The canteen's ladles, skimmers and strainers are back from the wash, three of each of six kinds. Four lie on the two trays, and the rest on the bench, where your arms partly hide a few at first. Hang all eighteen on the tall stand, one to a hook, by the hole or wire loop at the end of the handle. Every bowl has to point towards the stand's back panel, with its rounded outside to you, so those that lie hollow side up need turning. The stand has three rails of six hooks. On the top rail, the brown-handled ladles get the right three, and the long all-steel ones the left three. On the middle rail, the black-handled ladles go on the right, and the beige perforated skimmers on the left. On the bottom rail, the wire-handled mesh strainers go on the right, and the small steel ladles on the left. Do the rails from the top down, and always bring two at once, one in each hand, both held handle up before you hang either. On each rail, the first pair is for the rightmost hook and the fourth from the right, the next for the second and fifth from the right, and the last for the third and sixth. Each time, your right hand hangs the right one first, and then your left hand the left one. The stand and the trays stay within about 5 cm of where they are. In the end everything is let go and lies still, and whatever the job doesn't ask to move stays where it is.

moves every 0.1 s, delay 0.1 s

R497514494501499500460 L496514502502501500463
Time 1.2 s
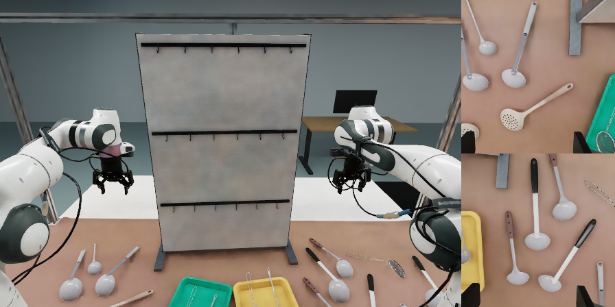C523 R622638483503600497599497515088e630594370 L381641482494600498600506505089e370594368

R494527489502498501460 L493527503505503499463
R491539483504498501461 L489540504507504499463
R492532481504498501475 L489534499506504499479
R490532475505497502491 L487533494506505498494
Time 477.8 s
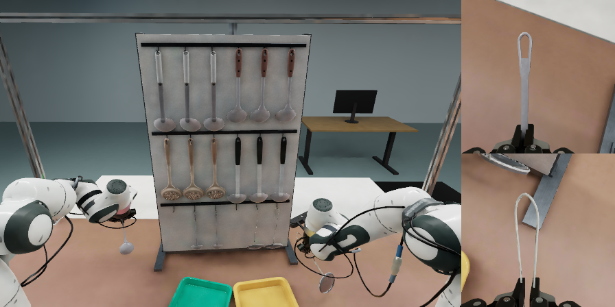C523 R586717486504593537589480540011e625595372 L370695511472581551590503544006e367595373

R457486499513507505490 L534488488511501502494
R465488499510506504490 L529490490509501501494
R463488500510506504490 L529492488509500501494
R461487503511506505490 L528493487509499502494
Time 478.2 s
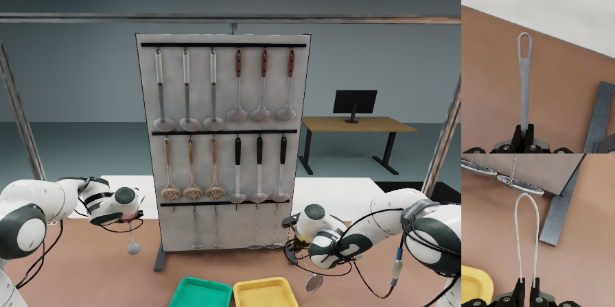C523 R575714485502589545592481533011e623595371 L379693509471575560590501543006e367594370

R455485507513507505490 L531494486510499504494
R462487508510506505490 L526494488508499503494
R459487512510506505490 L528496488508499503494
R456489516511507505490 L528498488509499503494
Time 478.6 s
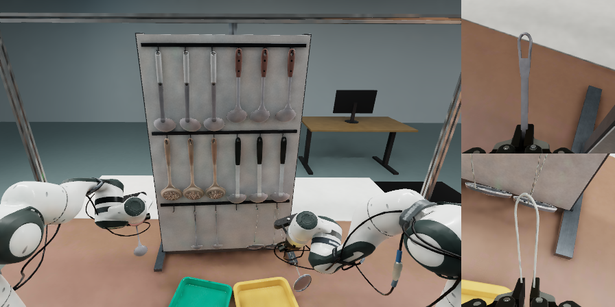C523 R564711484501584554595483526011e622595371 L388692506468568566590501543006e368594368

R451490519512508505490 L531499487510499504494
R458494518509507504490 L526500488508500503494
R456494520510507504490 L527502488507500503494
R455493523511507504490 L527504488508500503494
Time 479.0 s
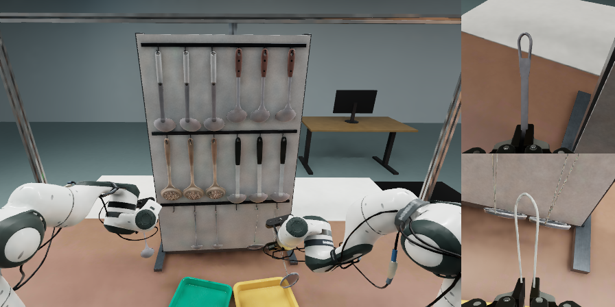C523 R553709485500578562597485519011e620596373 L397692503465560572590500543006e370594367

R450491524513508505490 L530506488509499503494
R457492522510507504490 L526506490507499503494
R455492523511507505490 L529509491507499503494
R454491525512507505490 L530512494507500504494
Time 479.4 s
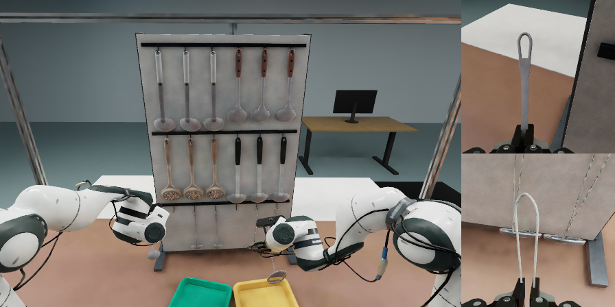C523 R542707487500572569599488512011e616598378 L405692499463551577590500543006e372594367

R449490527513508506490 L534516495508500504494
R456492524511507505490 L528517497506500504494
R454493527511507505490 L531519499507499504494
R454492530512507505490 L532519502507499504494
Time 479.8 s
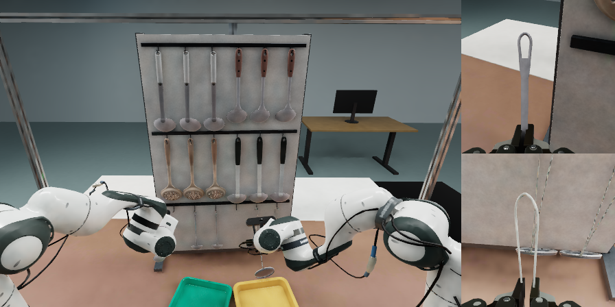C523 R531705490502566575600492505011e612601383 L413694496462543582590499543006e377594369

R450491534513508506490 L536519504509499505494
R457492530511507505490 L532517506507500504494
R457493535511506505490 L533518512507500504494
R460493539511506505490 L531518518506499504494
